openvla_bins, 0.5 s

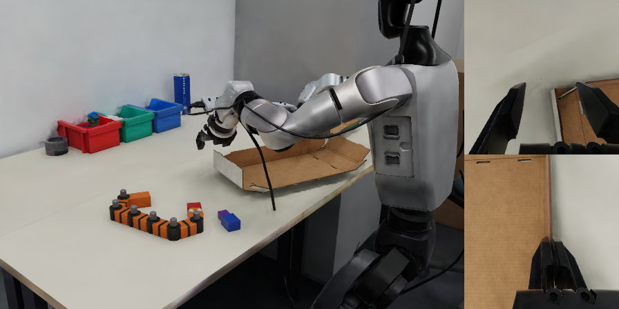R 130 -19 1306, -54 84 -3, -48 -28 83, 2. L -50 -23 1191, -25 43 87, 93 -14 33, 60. Camera 478, 0 -94 -35

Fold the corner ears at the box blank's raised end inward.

128 128 128 128 128 128 0 123 152 147 124 131 126 185
